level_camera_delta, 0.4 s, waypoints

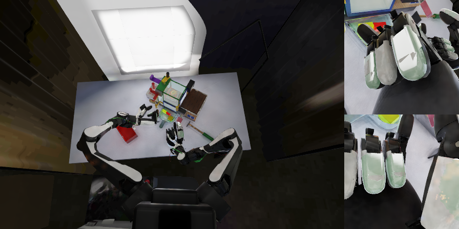R 34 1097 347, 49 -4 87, 43 -86 -28, 33, tips 44 106 74, 49 47 79, 24 79 11, 36 79 -5, 51 78 -21. L -114 1095 451, 30 48 82, 84 27 -47, 30, tips 20 -104 68, 22 -46 71, 16 -78 7, 32 -76 -5, 50 -74 -17. Camera 1191, 0 94 35, 100 -1 0

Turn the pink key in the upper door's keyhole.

R508503513500498501467t501490497i500510496 L500500500500500500506t500501500i500499500l500500500
